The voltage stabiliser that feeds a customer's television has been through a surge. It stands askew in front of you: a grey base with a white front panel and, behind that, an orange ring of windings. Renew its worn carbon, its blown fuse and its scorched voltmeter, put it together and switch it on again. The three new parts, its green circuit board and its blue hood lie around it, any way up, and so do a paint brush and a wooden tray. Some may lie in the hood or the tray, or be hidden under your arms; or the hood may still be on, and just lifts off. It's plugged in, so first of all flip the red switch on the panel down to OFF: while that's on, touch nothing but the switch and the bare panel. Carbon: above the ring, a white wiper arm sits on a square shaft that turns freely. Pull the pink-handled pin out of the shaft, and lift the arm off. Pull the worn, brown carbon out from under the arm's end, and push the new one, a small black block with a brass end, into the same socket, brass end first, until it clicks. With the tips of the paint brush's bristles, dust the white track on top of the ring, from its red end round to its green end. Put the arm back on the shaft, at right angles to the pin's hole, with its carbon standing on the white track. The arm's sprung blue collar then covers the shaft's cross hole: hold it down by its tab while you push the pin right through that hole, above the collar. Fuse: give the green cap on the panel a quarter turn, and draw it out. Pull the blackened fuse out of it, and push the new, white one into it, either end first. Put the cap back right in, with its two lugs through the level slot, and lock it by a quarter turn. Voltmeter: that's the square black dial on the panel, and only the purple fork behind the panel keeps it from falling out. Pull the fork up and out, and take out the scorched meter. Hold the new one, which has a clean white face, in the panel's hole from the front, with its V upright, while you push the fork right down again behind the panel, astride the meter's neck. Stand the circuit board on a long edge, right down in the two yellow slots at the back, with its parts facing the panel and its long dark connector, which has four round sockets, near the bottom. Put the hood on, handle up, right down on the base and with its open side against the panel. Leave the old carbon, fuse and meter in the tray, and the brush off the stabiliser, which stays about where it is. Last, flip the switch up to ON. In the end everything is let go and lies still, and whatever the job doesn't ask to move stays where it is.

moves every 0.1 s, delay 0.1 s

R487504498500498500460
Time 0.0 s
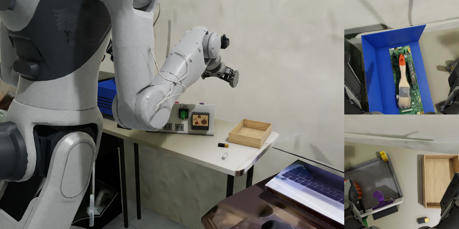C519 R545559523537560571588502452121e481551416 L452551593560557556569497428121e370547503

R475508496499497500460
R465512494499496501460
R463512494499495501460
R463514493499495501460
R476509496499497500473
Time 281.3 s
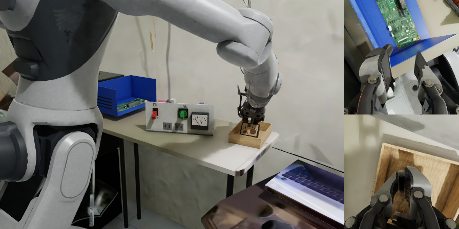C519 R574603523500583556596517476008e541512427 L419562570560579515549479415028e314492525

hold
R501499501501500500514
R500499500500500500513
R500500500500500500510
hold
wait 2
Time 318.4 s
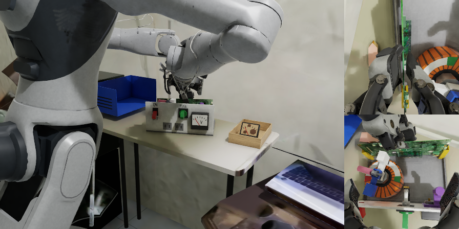C519 R512567531506554584598511486119e541506410 L516589555530595494481500402004e421516546

L500506499
L500506499
L500507499
L500506499
L500504499
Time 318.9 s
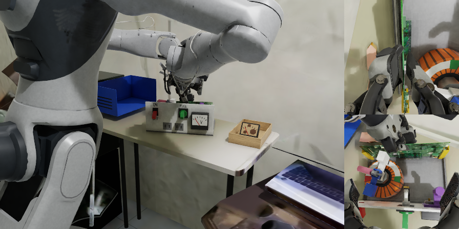C519 R512567531506554584598511486119e541506410 L517591555530595494481500402004e422517545

L499503499
L499502499
L499502499
L499502499
L499502499
L499502499
L499502500
L499502500
L499502499
L499502499
L499502500
L499502500
L499501500
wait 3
L499501500500500500519
L499501500500500500519
L500500501500499500515
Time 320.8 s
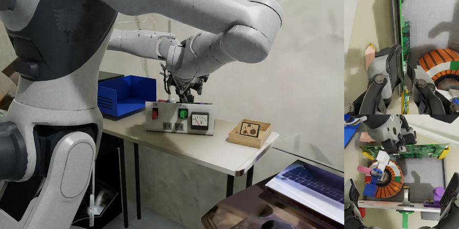C519 R512567531506554584598511486119e541506410 L516592554530595494480500402019e422517545

L501498502
L501498502
L501498502
L501498502
L501498502
L501498502
L501498503
L501498502
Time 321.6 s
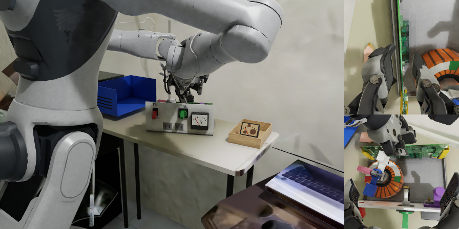C519 R512567531506554584598511486119e541506410 L516592554530595494480500402022e422517545

L501498502
L501499502
L501499502
L501498502
L501498501
L501498501
L501499502
L501499502
L501499502
L501498501
L501498501
R496499504500499502460 L499487501
R491498508499499505460 L496475502
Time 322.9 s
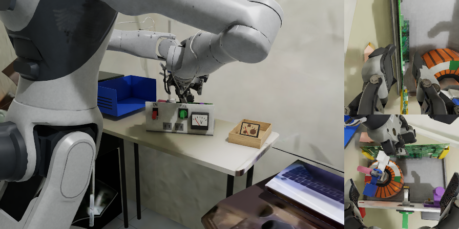C519 R512567531505554584598512487108e541506410 L515590554529595494481500402022e420517546

R490498511499499506460 L491468505501498498508
R491496511500499505460 L485467508501496498508
R493497509500499505461 L483471508501496498506
R493498508500499505476 L479477510501493496500
R494498509499500504492 L473483513501491495500e461500520
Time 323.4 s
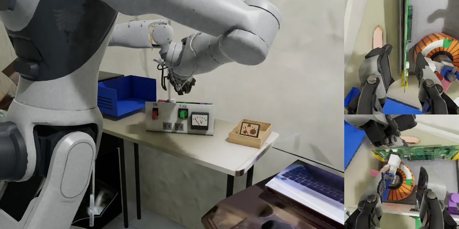C519 R507566535498555584597522488039e541508413 L509576557533594498488502401030e409517553

R493498509499499505500 L467487515502490495500e457498521
R493498510500499505500 L468487516503490495500
R494499510499499505500 L468488514502489495500
R492499511499499505500 L468489515502489495500
R492499515499499507500 L467491515502489495500e459494509
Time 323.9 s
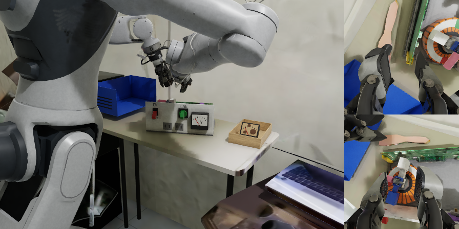C519 R504566539492556583595530489039e541510417 L492570565540591508508505400030e389518560

R490501517499499509500 L467492515502489495500e459491509
R490500518499499509500 L467494516502489496500
R489501518499498509500 L467495515502489495500
R489502519499498509500 L466497515502488494500
R491503519499499508500 L467498515502489495500
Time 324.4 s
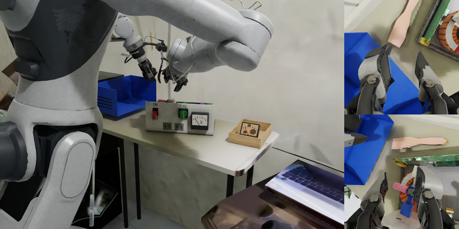C519 R498567547481556581589545491039e540514424 L476567573546587520530506405030e370515561

R490502519499499509500 L467499515502489496500
R489502520499499509500 L467499516502488495500
R490502519499499509500 L467500515502489495500
R489502519499498509500 L466500514502489495500
R490503519498498509500 L465499515502488495500
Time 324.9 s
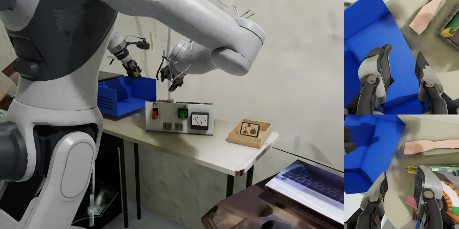C519 R493568555470553579581558492039e538518432 L460566581548581533549506413030e352511557

R489503518498499509500 L466499514502488496500
R490501519499499509500 L466500515502489496500
R489502519499498509500 L466500515502489495500
R489503519499499509500 L465500515502488496500
R490502518499499508500 L467500513501489496500
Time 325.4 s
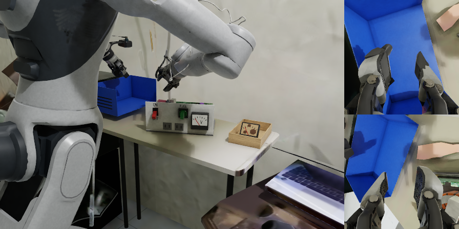C519 R488569564460550577571570492039e535521440 L443566588547576545567504425030e338504552

R491502515499499507500e495501517 L471499512501491496500
R493502512499499506500 L475500512502492497500
R495501511499499505500 L480500509502493498500
R496500508499499503500 L486500505501495499500
R498499504 L489500504500497499500
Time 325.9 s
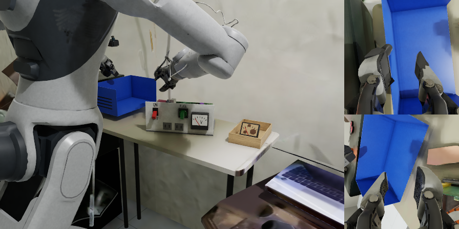C519 R485571569454547575564576491039e533522446 L432566593544572553576501435030e330496549

R499498502 L491499505500497499500
L491499505501497499500
L492499504501497499500
L493500503501497499500
L494499504
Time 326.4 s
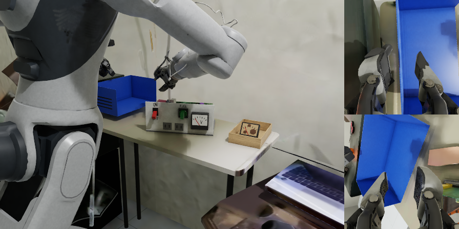C519 R484571569454547575564576492039e532522447 L428565595543571556579500439030e328493548

L493499503500498499500
L495499503
L497499501
L500499501
hold
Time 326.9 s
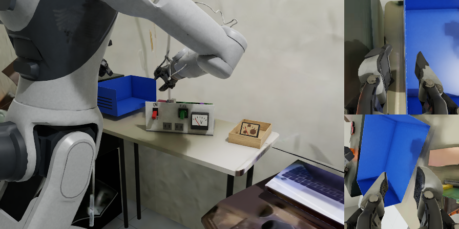C519 R484570569454547575564577492039e532522447 L426565596542571556580499441030e328492548

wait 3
L503510502
L506518503
L504518501500499500500
L504513503
L504512505
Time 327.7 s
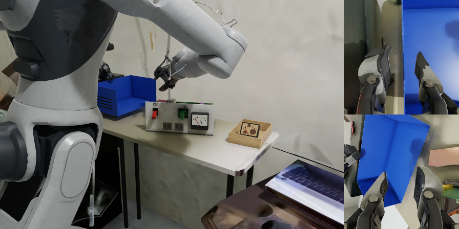C519 R484570569454547575564577492039e532522447 L428571597543570557580500441030e329498547

L504511505
L503509504
L502505502
L501505502
L502505503
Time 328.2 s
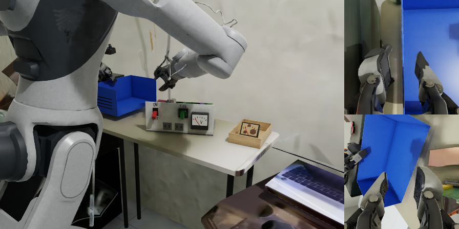C519 R484570569454547575564577492039e532522447 L430575598543570557581499441030e331502547

L502507504
L502506503
L501505502
L501502501e500506497
hold
